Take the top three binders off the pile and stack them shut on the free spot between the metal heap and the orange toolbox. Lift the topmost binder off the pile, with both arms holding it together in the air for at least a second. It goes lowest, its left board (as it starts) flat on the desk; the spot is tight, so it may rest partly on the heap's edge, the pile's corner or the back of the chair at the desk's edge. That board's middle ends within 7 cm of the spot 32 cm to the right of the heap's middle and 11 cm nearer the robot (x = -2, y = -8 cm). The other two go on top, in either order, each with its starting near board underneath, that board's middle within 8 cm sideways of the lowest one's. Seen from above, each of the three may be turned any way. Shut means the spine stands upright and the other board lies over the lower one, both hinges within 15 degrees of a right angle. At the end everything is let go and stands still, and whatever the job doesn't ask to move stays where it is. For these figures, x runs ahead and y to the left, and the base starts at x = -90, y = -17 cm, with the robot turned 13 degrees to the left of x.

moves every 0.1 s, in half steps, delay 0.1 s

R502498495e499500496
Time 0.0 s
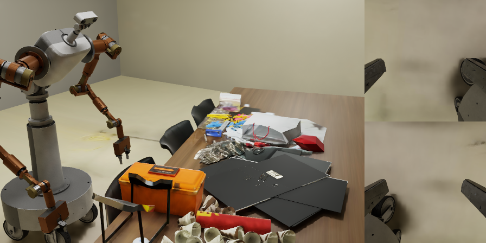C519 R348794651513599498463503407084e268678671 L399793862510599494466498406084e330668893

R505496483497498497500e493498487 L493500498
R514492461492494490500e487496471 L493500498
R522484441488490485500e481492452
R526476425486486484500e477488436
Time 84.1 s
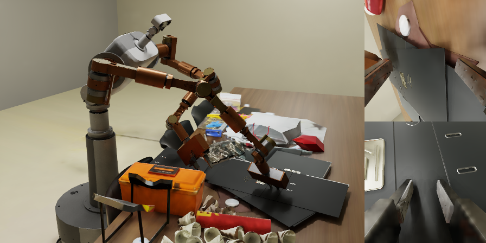C519 R603710628542575551577499437026e520593610 L529700645555569454447572545068e537611737

R496504495 L496502499e507522510
R496504493 Le509526514
R496504493 L496504501
R496504493
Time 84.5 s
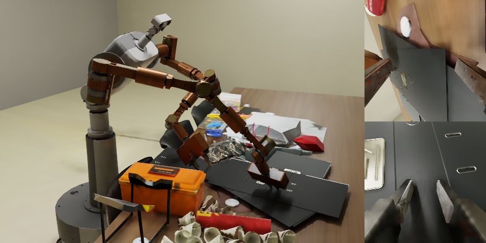C519 R603710627542575551577499437026e520593610 L529699645555569453448572545068e537613738

R494504494 L498502501498502501500
R494506494 Le507518510
R496504493 L498502501e505522509
R496504493 L496504501
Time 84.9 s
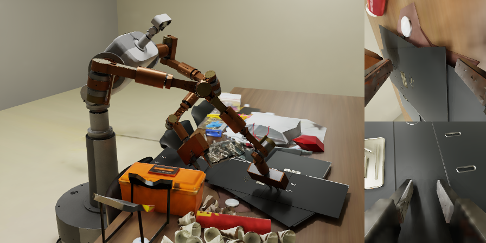C519 R603710626542575551577499437026e520593609 L529699645555569452448573545068e538615739

R496506495
R497504497
R497504497
R497504497
R497504499
R497504499
R497504497
R497506497
R497504499
R497504499
R497506497
R497504497
R497504499
R497506499
R497504497
R497504497 L503512495
R497506499 L505522490500502500500
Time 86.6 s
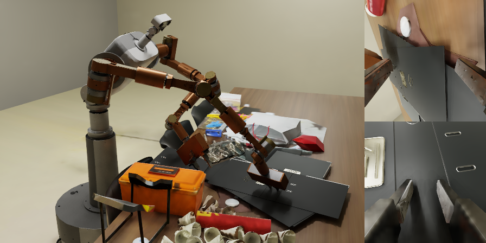C519 R603710626542575551578499437026e520593609 L529700645555569452448573545068e538616740

R497504499 L507524489500504500500
R497504497 L506524492
R497504497 L504520492e497532509
R497504499 L504518492500502500500e497534511
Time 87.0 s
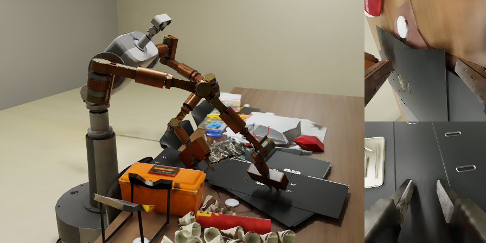C519 R603710626542575551577499437026e520593609 L531704643554568451449573545068e538619740

R497504499 L501516497
R497504497 L503512495
R497506497 L504512492
R497504499 L506510492
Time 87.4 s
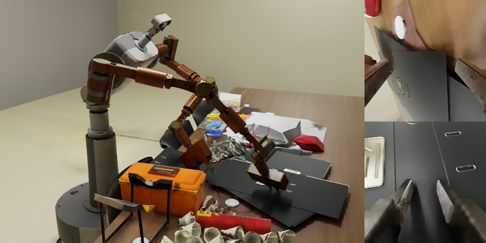C519 R603710626542575551577499437026e520592609 L532707642554568451449573545068e537623741

R497504499 L504510492e498522507
R497506497 L503508495e499522509
R497504499 L501510497
R497504499 L503508497
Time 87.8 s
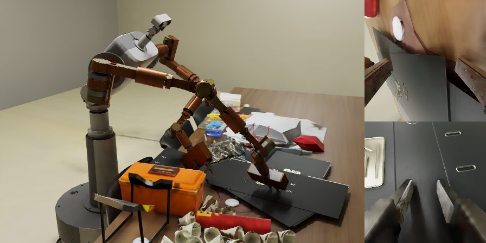C519 R603710626542575551577499437026e520593609 L532709641554569451449573546068e536626742

R497504497 L503508495
R497504499 L503508495
R497504499 L503508497
R497506497 L501508497e498520507
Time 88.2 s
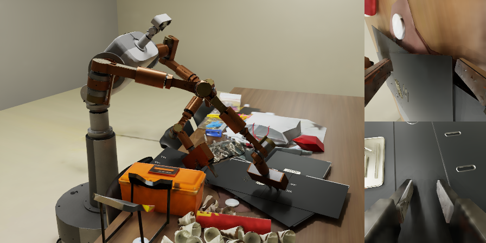C519 R603710626542575551577499437026e520593609 L534709640554568451449573545068e536627742

R497504499 L501506496e496522508
R497504499 L499506498
R499504496 L499504498
R497504497 L501504497
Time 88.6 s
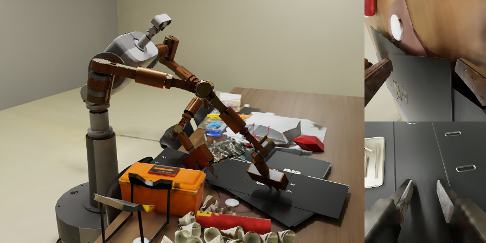C519 R603710626542575551577499437026e520593609 L534710640554568451449573546068e535629743

R497504499 L503502497
R497504499 L503502495
R497504499 L501502496
R497504497 L501502496e497516505
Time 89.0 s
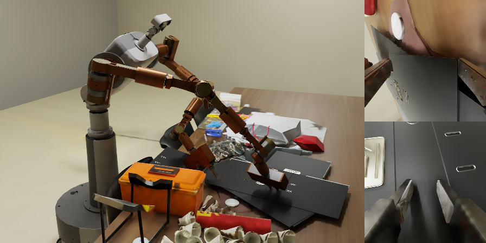C519 R603710626542575551577499437026e520593609 L536710639554568451449573546068e535629743

R497504497 L501502496e496518508
R497504499 L501504497
R497506499 L501504497499500498500
R497504497 L501502496
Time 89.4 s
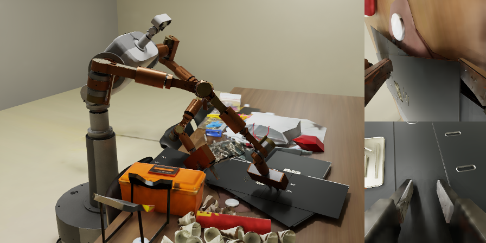C519 R603710626542575551577499437026e520593609 L536711638554568451449573546068e534631744

R497504497
R497504499
R497504499
R497504497 L500502500500500500460
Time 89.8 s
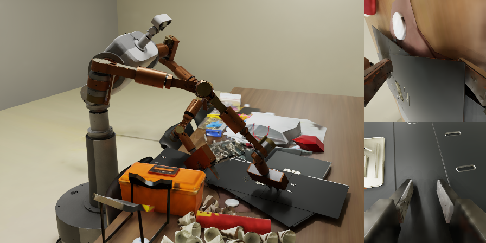C519 R602710626542575551577500437026e520592609 L537710638555568451450574545068e534631744

R497504497 L499502498500500500460
R497504499 L499502498500500500460
R497506499 L502500499500500500472
R497504499 L500502500500502500478
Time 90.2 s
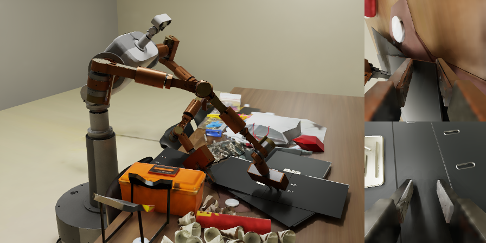C519 R603711625543575550577499436026e520592608 L535711637554568450450574545022e533632743

R496504499 L500502500500502500479
R496504501 L500502500500500500479
R498504501
R497504499
R496504499
R496504499
R497504499
R497504499
R496504499
R496506501
R497504499
R497504499
R496504499
R496504501
R497504499
R498494492 L500498500
R496484489 L500492500
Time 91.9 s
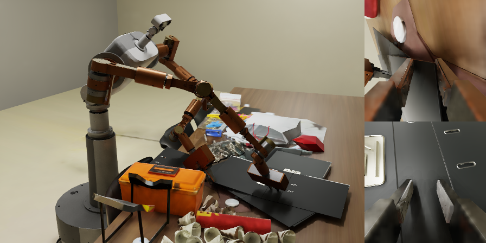C519 R602711624542575550577499436026e520592608 L535710637554567450450574545021e534631744

R498478486 L499490503
R502476485 L499490503501500502490
R502476487 L500490500
R500478485 L498490501499500503490
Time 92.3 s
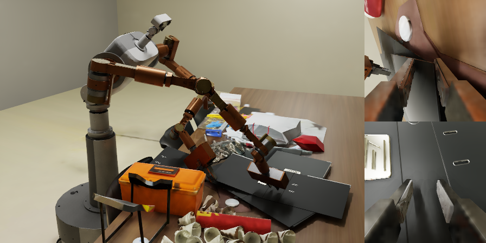C519 R602707622542576550577499437026e520589607 L536707637554567450450574544019e535630744

R500478485 L499490503e507508508
R502478487 L499490503e505510509
R493482485503502501500 L496492501
R486484483507504502500 L498492501499500503490
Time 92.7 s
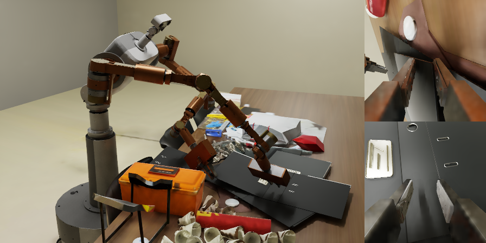C519 R601702618542576550577500436026e519585606 L537704637554567449449574544017e537630745

R484484482507504502500 L498492501
R484486482507502502500 L498490501
R484484484507502502500 L498490501
R484486484506504500500 L496490501499500503490
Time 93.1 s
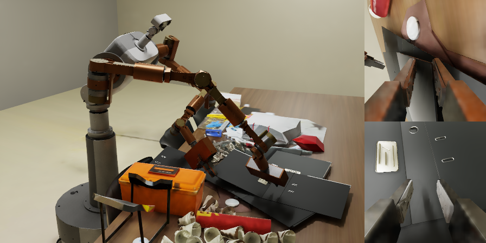C519 R598699615541574553576504435026e519581602 L537701638554567449449574543015e538629745

R484486484506504500500 L496490501
R484484484507504502500 L498492501
R486484483507504502500 L498492501499500503490
R484486484507502502500 L498490501
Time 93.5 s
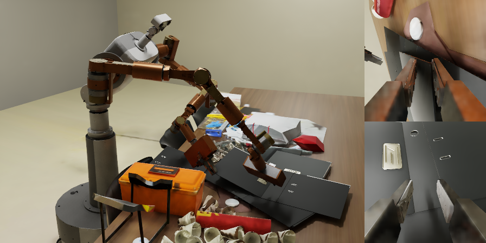C519 R594695611542572555574508433026e518578598 L537698638553567448448574542014e539628746

R484486482507502502500 L498490501
R484486482504504501500 L498490501499498503490e504506505
R484484482504504501500 L496490501e504508505
R484484484507504502500 L496492501
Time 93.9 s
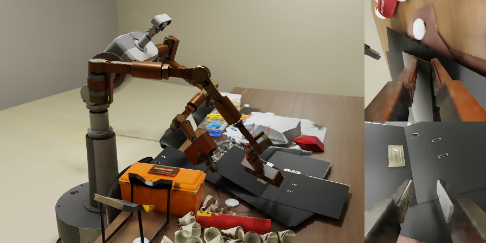C519 R591692607542570557573511432026e516575594 L537695638553567448447574542012e541628747

R484486484507504502500 L496492501
R486486483507502502500 L499490503499500504490
R486484483506502500500 L501486502
R484486482506504500500 L502484499
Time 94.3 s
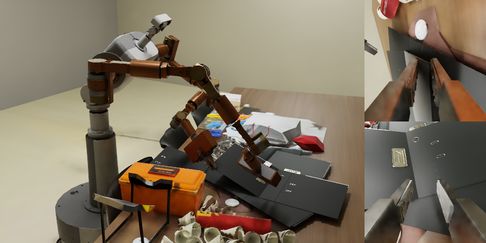C519 R588689604543568560571516431026e515572590 L537693638552567448446574541011e542627747

R484486482507504502500 L504484499
R484486484507504502500 L504484499499498503490
R484484484507504502500 L504482499
R484484484507502502500 L502482499
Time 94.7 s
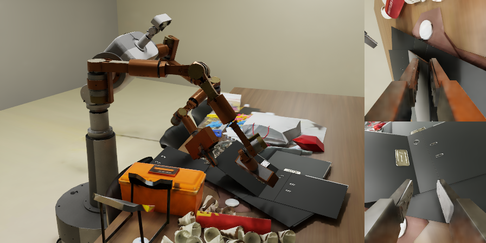C519 R584685600543566562569520430026e513570586 L538688638552567447445573540009e543625747

R484484482506502500500 L504482499499498503492
R484486482506504500500 L504484499e506502506
R486488488508504504505 L504482501499500503493
R489490493508502506506 L504478501499500504493
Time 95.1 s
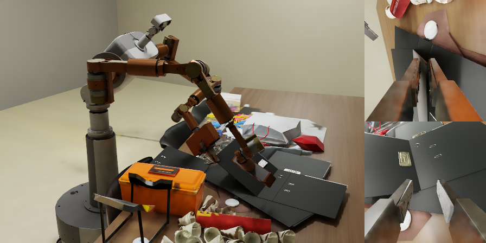C519 R581682597544563564567524430028e511568582 L539684638552567447444573539007e545623748

R490492495508502506500 L506476498499498503494
R487492493508504506500 L504476499497498503494
R490492495508504506500 L504476501
R490492495508502506500 L506476500499498503496
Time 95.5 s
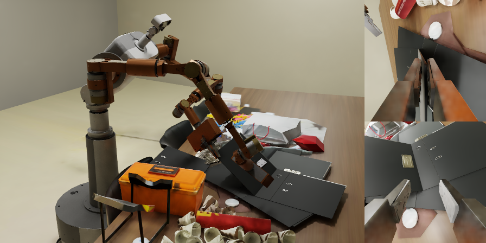C519 R579679596543560567564532430032e510567580 L540678638551568447443573538004e546621749

R492494496506502505500 L504484499
R493496498506502506500 L501484497499496504497
R492496502509502510500 L503480497500494508498
R492496502511504509500 L505478496500494508498
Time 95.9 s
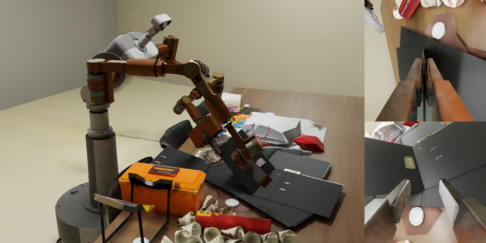C519 R577678596541559570561539431032e510567579 L541674638550568447442572538002e548618749

R490496503511504509500 L503476495499494509499
R492496502511502509500 L505476496499494509499
R496500499506500505500 L504486499499496504499
R492498500509502508500 L500488494503494510499
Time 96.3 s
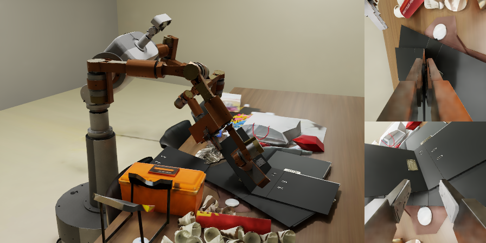C519 R575676596539556573557548433032e510569578 L542669637548571449437568536002e548615748

R489492504515504514500 L498482488507490517499
R489492504516504516500 L500476485508488518499
R492496502509502510500 L499484490504492513499
R492496502511502509505 L497484490504492513499
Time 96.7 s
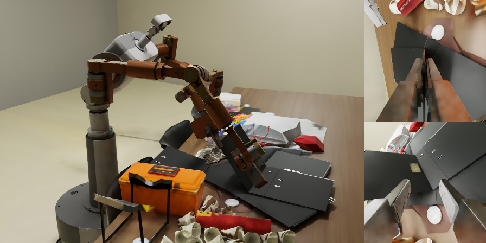C519 R574675597536552577551559437032e509571577 L543665635544578456428560535002e546611744

R489494504515504514505 L499480490507490517499
R487494504516506516500 L498476486507488521499
R493494504512504511500 L499484490505492515499
R492494502512502511500 L506486494505494515499
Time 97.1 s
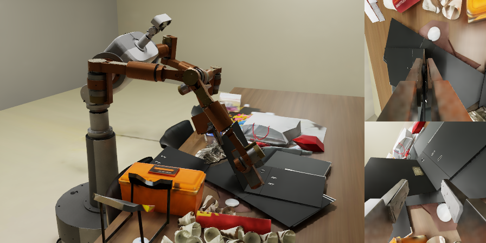C519 R571673597533548581542570442036e509573575 L543661633536585462419549533002e543607740

R487492504517504515500 L515486495509496520499e494466489
R487492504517504515500 L515484495507494523499e494464487
R489492504517504515500 L517482495507494523499
R489490504517506515500 L518484496508496525499
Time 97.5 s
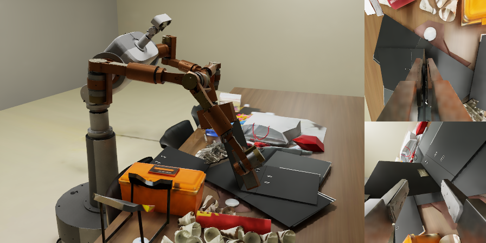C519 R569671598530542586532580450036e509576573 L546658632524592468413535534002e541601738

R487492504517506515500 L516484497508496525499
R485488505521506521506 L510492497504496513499
R481488506527506525506
R481486506526506523500 Le504486501
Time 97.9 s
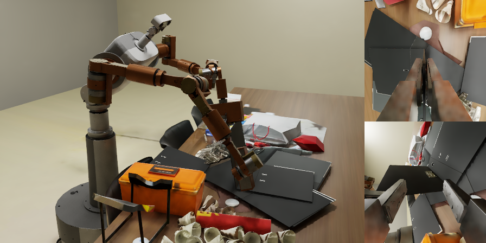C519 R566669600528532590517591462041e508580571 L549656632513595473408522533002e538597735

R481486506526506523500 Le507484502
R481486506527508525500
R481486506527508525500
R483486505526506523506
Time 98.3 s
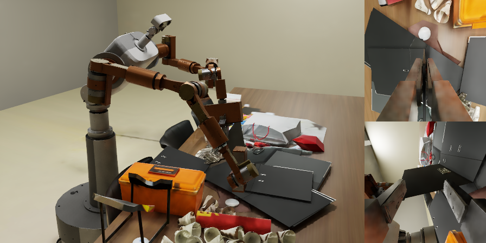C519 R562665601528519594498598481042e506584568 L548656632513596473408521533002e538596735

R483488505524506522506
R490492503515504514500
R490492503514504512500
R487490504518506517500 Le505484503
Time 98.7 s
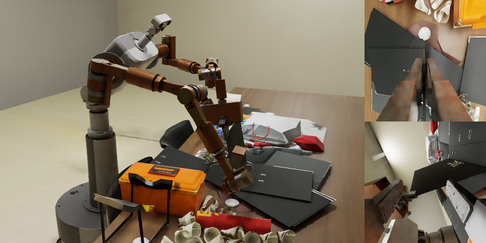C519 R559663602530508595483599497048e505586566 L548656632513596473408521533002e538595735

R489492504517504515500e501508502 Le505482503
R496494508509502508500e505506509
R502498512
R504500513503500501500
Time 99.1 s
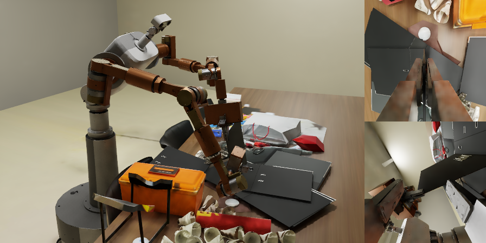C519 R557661603532502595474596506048e505588566 L548656632512596473408521533002e539593735

R504500511
R501500510503500501500
R502498508
R502498508
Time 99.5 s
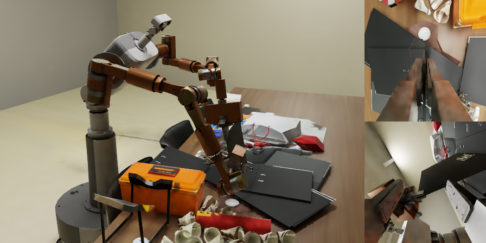C519 R557661605532501595474596507048e506587567 L548656632512596473408521533002e539593735

R502498508501502502500 Le503486501
R502500506 Le504484501
R502500506
R502498506503500501500
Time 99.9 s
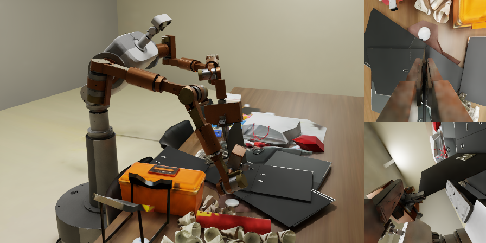C519 R558661606533502594473596508048e506587568 L548656632512596473408521533002e539591735

R502498506
R501500504
R501500504
R501500504
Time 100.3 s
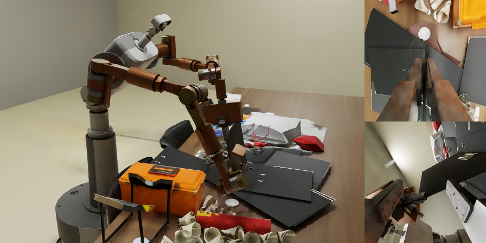C519 R558661607533501594472596509048e507587568 L548656632512596473408521533002e539591735

R501500504
R502498506 Le503488501
R502498506503500501500 Le503486501
R501498504
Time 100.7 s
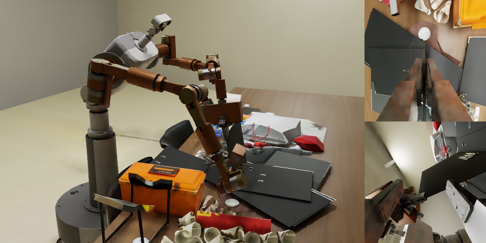C519 R558661608533501594472595509048e507587569 L548656632512596473408521533002e539590735

R501500504
R501500504
hold
hold
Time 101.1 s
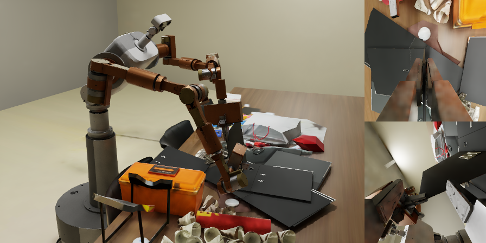C519 R558661609533500594472595510048e507587569 L548656632512596473408521533002e539589735

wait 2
L500500500500502500531
L500500500500502500531
L500502500500500500516
hold
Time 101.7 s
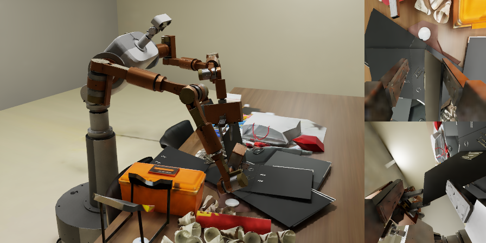C519 R558661609533500594472595510048e507587569 L548656632512596473408521533032e539589735

hold
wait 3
L499490503
L495478506
L496472508
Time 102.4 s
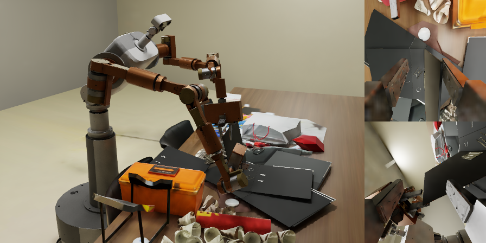C519 R558661609533500594472595510048e507587569 L548655632512595473408521533032e540589736

L498474507
L498474507
L496474508
L496474508
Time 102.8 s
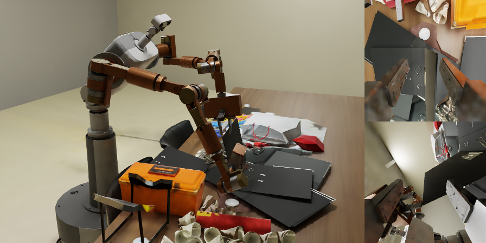C519 R558661609533500594472595510048e507587569 L547649634513595473408522533032e542585737

L497476505
L504486513497492505500
L507494523497484511500
L508496525498482513500e532492528
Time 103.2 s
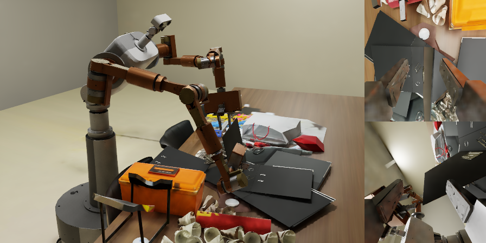C519 R558661609533500594472595510048e507587569 L547644636511595472406519529032e545583740

L505498515498490507500
L507498515498490507500
L509500522497482511500
L510500526496480514500
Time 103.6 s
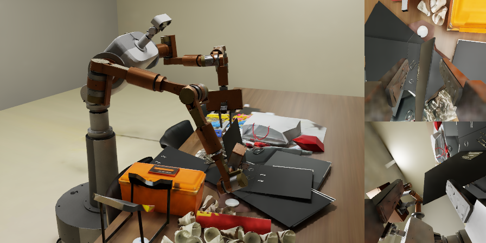C519 R558661609533500594472595510048e507587569 L548644640507596472403512518032e550582744

L507500515499490509500
L507500515498490507500
L507498523495482512500
L508500527496482514500
